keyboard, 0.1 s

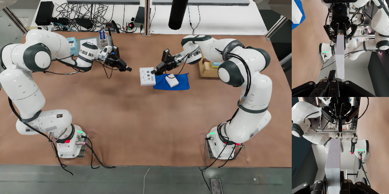R 64 893 568, -85 -3 -53, -4 100 0, 25. L -90 900 600, 89 4 -45, 4 -100 -1, 0. Camera 1159, 2 91 40, 100 -2 0

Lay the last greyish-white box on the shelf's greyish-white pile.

R> a2 s1 x25 L> r1
